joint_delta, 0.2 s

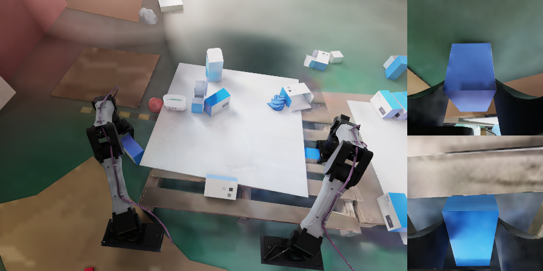R joints -24 145 119 -60 14 68, 444 -503 64, -3 -24 -97, -100 4 2, 61. L joints 24 157 140 -81 2 -24, 421 467 71, -10 -9 -99, 74 -67 -1, 62. Camera -121 41 1025, 55 4 -84, 10 -100 2

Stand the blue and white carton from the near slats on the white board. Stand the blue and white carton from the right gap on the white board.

R502496498502498500485 L499493499503498500485
